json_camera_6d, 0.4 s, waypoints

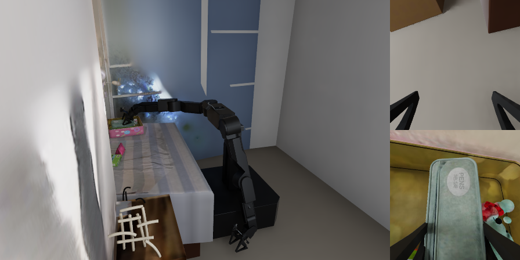R -619 -64 2114, -71 69 15, -36 -53 77, 61. L 251 755 1591, -71 69 -16, -25 -4 97, 99. Base. Camera 796, 0 -93 -37
{"right": {"position": [-0.619, -0.064, 2.114], "rotation": [-0.610, -0.495, -0.619, -0.355, -0.527, 0.772], "gripper": 0.061}, "left": {"position": [0.251, 0.755, 1.591], "rotation": [-0.660, -0.725, -0.198, -0.251, -0.035, 0.967], "gripper": 0.099}, "base": [0.000, 0.000, 0.000]}

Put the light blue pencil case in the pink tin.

{"right": {"position": [-0.620, -0.064, 2.113], "rotation": [-0.608, -0.497, -0.620, -0.355, -0.528, 0.771], "gripper": 0.080}, "left": {"position": [0.251, 0.755, 1.591], "rotation": [-0.661, -0.724, -0.198, -0.252, -0.035, 0.967], "gripper": 0.099}, "base": [0.000, 0.000, 0.000]}
